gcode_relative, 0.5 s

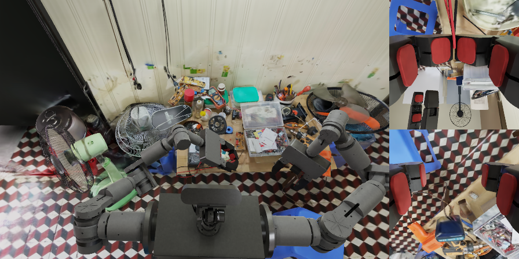R 306 -420 158, 0 2 -100, 65 76 2, 106. L 423 -181 83, 0 -70 -72, 100 -3 3, 2. Camera -133 34 1333, 52 2 -85, 3 -100 -1

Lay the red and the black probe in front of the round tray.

T2 G91 G1 X-0.1 Y-19.3 Z-19.6 A-1.9 B1.0 C0.1 S0.0
